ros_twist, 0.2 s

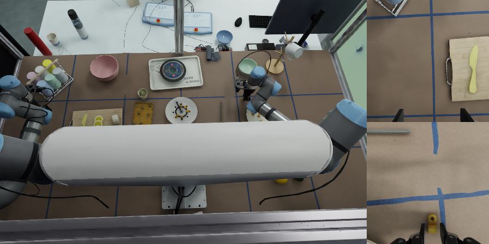R 575 -453 25, 0 -1 -100, 100 -9 0, 28. L 390 809 215, -13 2 -99, -4 -100 -2, 88. Camera -165 23 1438, 37 -2 -93, -4 -100 1

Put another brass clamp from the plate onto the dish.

right_twist: {linear: {x: 0.001, y: 0.002, z: -0.012}, angular: {x: 0.03, y: -0.01, z: 0.04}}
right_gripper: {position: 0.028}
left_twist: {linear: {x: 0.000, y: 0.000, z: 0.000}, angular: {x: 0.00, y: 0.00, z: 0.00}}
left_gripper: {position: 0.088}
